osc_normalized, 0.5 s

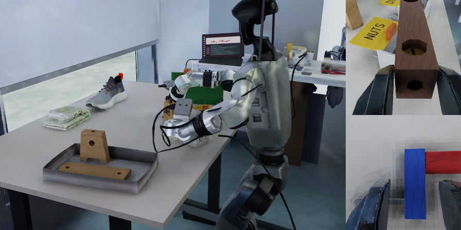R 413 -144 24, 48 -29 -83, -51 -86 0, 36. L 172 174 93, 15 -93 -32, -99 -16 1, 28. Camera -339 1240 549, 45 -83 -33, -88 -47 0

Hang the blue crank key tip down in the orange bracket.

[0.008, -0.007, -0.048, 0.000, 0.000, 0.000, 0.18, 0.000, 0.000, 0.000, 0.000, 0.000, 0.000, 1.00]
